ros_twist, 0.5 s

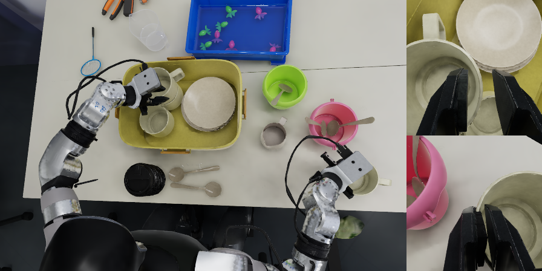R 206 -421 89, 49 -56 -67, -75 -66 0, 10. L 383 45 146, 25 -56 -79, -92 -40 -1, 22. Camera 149 -200 874, 16 18 -97, 1 -98 -18

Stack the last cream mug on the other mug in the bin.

right_twist: {linear: {x: 0.000, y: 0.000, z: 0.000}, angular: {x: 0.00, y: 0.00, z: 0.00}}
right_gripper: {position: 0.000}
left_twist: {linear: {x: 0.000, y: 0.000, z: 0.013}, angular: {x: 0.00, y: 0.00, z: 0.00}}
left_gripper: {position: 0.022}
